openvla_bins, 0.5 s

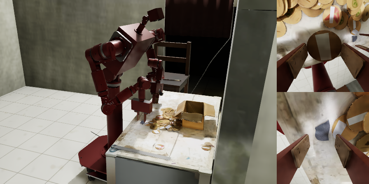R 23 189 1833, 1 93 36, 87 17 -46, 42. L 124 71 1961, -13 99 8, -43 1 -90, 55. Base. Head 0 70. Camera 841, 0 -94 -34

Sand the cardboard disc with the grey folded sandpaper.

130 140 134 123 129 131 142 128 128 128 128 128 128 174 128 128 128 128 128
